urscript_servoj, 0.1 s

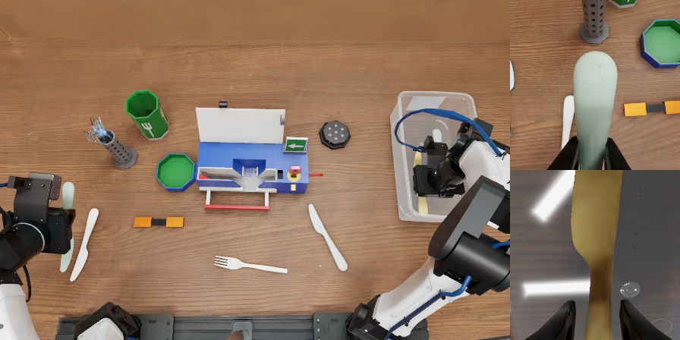R joints -30 114 76 -51 0 -28, 312 -435 16, 0 1 -100, -4 -100 -1, 30. L joints 36 52 57 -65 23 35, 212 323 212, 57 -6 -82, -9 -100 0, 17. Camera 53 -32 861, 35 1 -94, -1 -100 -1
servoj([-0.5269, 1.9955, 1.3242, -0.8922, -0.0086, -0.4939]) # right
rq_move(174) # right
servoj([0.6343, 0.9150, 0.9977, -1.1366, 0.3930, 0.6177]) # left
rq_move(208) # left

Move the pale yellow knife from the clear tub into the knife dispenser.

servoj([-0.5260, 1.9964, 1.3152, -0.8944, -0.0002, -0.4844]) # right
rq_move(190) # right
rq_move(228) # left
